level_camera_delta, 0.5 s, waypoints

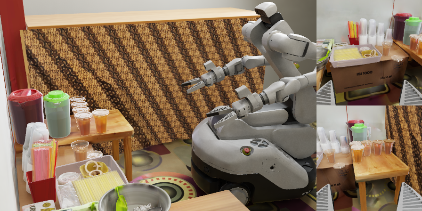R 160 640 2049, -92 35 -18, -19 2 98, 119. L 248 642 1560, -92 38 -12, -14 -1 99, 119. Base. Camera 908, 0 34 94, 100 0 0

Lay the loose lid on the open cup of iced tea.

R500500500 B525499505
